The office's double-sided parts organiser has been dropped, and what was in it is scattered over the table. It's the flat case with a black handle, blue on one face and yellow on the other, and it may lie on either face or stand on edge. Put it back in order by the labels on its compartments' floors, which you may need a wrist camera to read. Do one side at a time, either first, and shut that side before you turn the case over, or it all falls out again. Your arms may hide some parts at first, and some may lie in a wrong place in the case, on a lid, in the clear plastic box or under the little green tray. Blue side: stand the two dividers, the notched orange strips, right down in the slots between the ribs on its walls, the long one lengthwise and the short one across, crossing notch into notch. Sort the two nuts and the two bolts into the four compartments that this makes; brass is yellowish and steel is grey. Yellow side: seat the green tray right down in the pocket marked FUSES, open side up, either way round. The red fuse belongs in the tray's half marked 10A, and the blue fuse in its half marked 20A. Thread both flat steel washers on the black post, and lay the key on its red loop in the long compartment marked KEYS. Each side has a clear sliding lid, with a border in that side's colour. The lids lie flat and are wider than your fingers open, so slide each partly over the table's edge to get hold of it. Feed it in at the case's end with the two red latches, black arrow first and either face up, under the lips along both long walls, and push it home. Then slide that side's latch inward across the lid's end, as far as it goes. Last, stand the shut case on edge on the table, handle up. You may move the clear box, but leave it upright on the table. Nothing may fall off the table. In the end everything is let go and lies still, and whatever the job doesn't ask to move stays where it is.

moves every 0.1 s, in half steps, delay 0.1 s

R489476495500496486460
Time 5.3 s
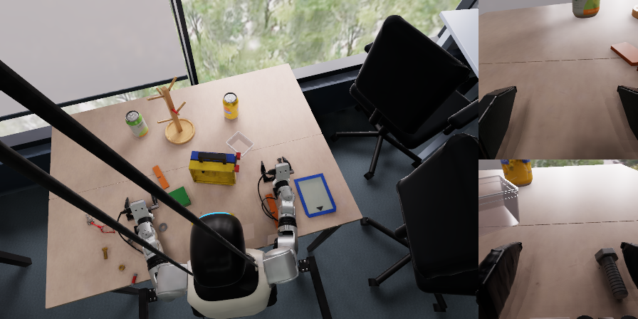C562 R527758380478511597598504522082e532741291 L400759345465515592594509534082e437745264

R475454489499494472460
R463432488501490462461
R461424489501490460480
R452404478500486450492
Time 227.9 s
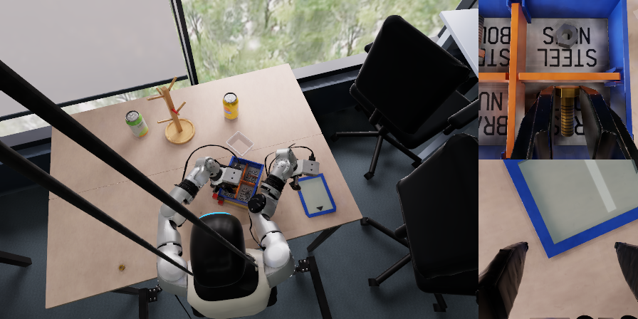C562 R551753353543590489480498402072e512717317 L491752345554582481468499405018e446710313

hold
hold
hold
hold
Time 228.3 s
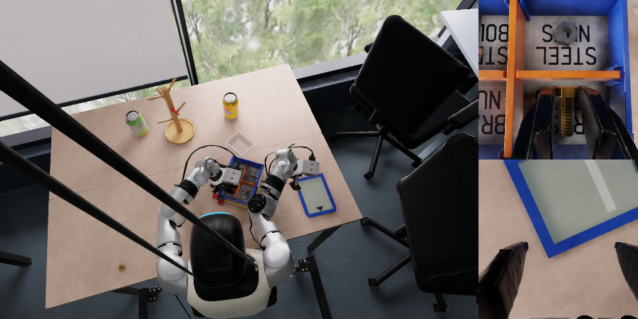C562 R551753353543590489480498402072e512717317 L491753345554582481469499405018e445710312

hold
L500500500500502500519
L500500500500502500519
L500500500500502500516
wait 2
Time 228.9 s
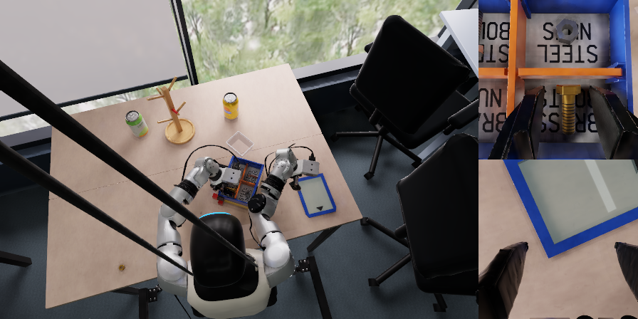C562 R551753353543590489480498402072e512717317 L490753345554582481468499405036e445710313

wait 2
L502470500
L500440500
L500420500498496498500
L498418498497494496500
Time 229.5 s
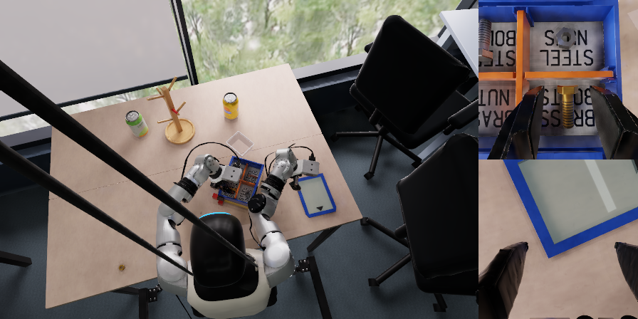C562 R551753353543590489480498402072e512717317 L490747345553583481468500405036e444708313

L483440490490472483500
L466462484487454472500
L443476475480434463500
L438476466478426461500
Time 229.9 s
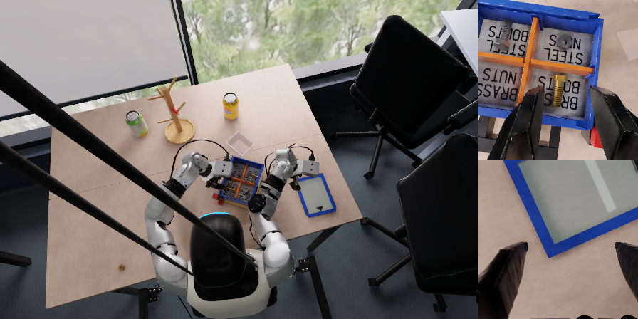C562 R551753353543590489480498402072e512717317 L484739344564576489487496401036e434706309

L419478456474420461500e389528404
L407480449474420463500e397522383
L393488437476424467500
L389490430479428469500
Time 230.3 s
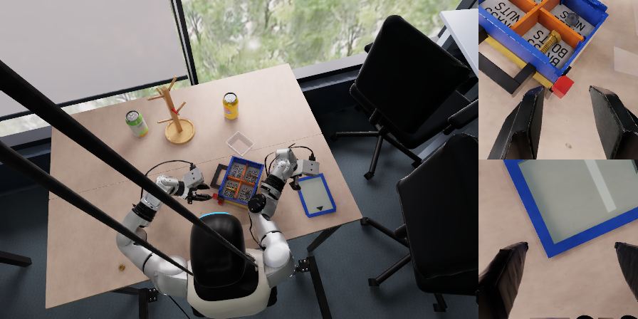C562 R551753353543590489480498402072e512717317 L467740336577562513534477409036e415711292

L404488444488444478500
L432478462500460482500
L445480475508470487500
L439490473505470491500
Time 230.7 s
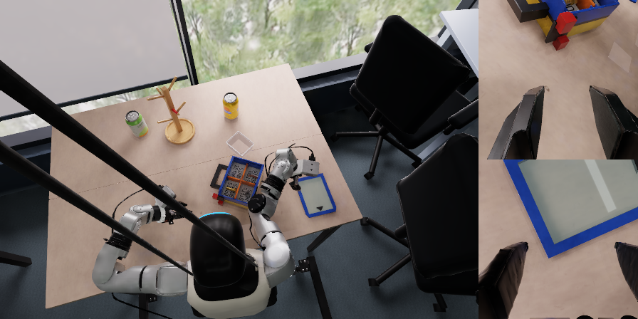C562 R551753353543590489480498402072e512717317 L451742325576557531557463427036e406708271

L416496462509464495500
L393500449510458497500e519508388
L372500440517458508500e532522383
L362504437520462518500
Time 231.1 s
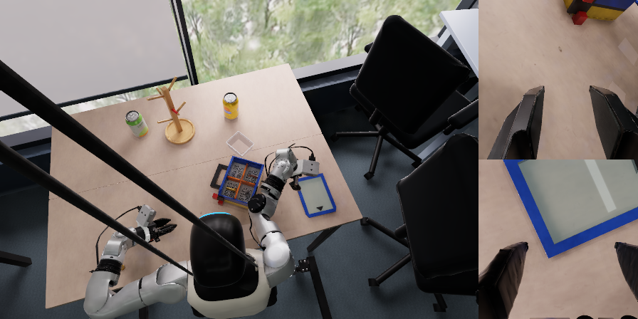C562 R551753353543590489480498402072e512717317 L435746313569553549572456446036e408705251

L360518421510470531500
L366524411508478537500
L371524398499490546500
L374524388492496553500
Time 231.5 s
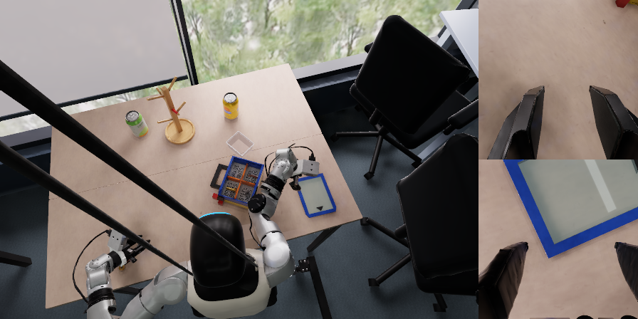C562 R551753353543590489480498402072e512717317 L412749300551557564586472457036e414707237

L380518377477510562500
L385514367466520564500
L424506408470516545500
L462500451483508524500
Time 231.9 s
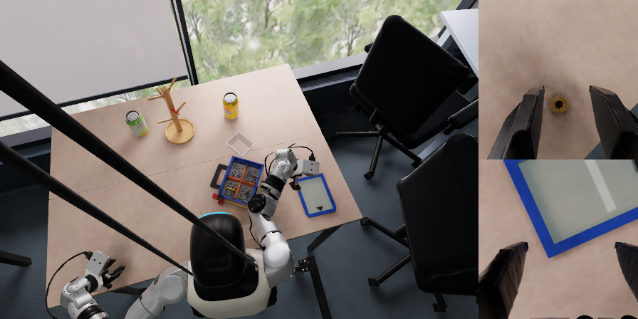C562 R551753353543590489480498402072e512717317 L394752281532577555589496454036e417705233

L490498481493502507500
L493498487494500503500
L495498487494498501500
L495498487494498501500
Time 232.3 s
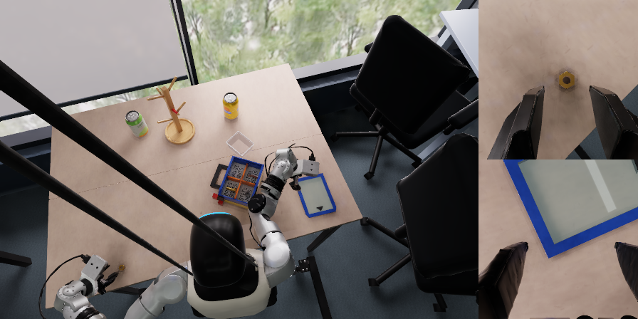C562 R551753353543590489480498402072e512717317 L391752278528581551587500451036e417704233

L497498492
L497500496
hold
hold
